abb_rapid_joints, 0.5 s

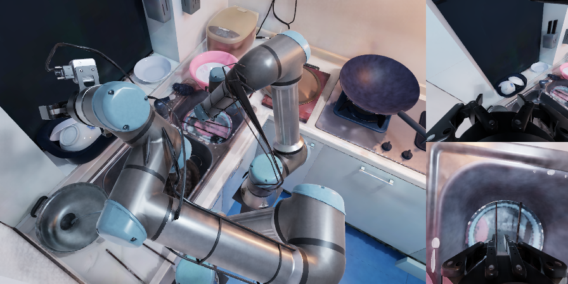R joints -107 -110 -129 -27 92 -28, 407 -470 162, 7 1 -100, -20 98 -1, 24. L joints -69 -52 -98 -69 70 -138, 393 127 813, 81 -6 -59, -33 -87 -36, 88. Camera -127 299 1315, 32 -46 -83, -82 -57 0
T_ROB_R: MoveAbsJ [-106.7,-109.9,-129.0,-27.4,91.6,-27.9], vmax, fine, tool0;
T_ROB_R: g_MoveTo 24.1;
T_ROB_L: MoveAbsJ [-69.0,-51.9,-97.7,-69.1,70.1,-138.0], vmax, fine, tool0;
T_ROB_L: g_MoveTo 87.6;

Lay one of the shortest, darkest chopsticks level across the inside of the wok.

T_ROB_R: MoveAbsJ [-108.3,-115.9,-129.4,-21.2,91.8,-29.8], vmax, fine, tool0;
T_ROB_R: g_MoveTo 24.3;
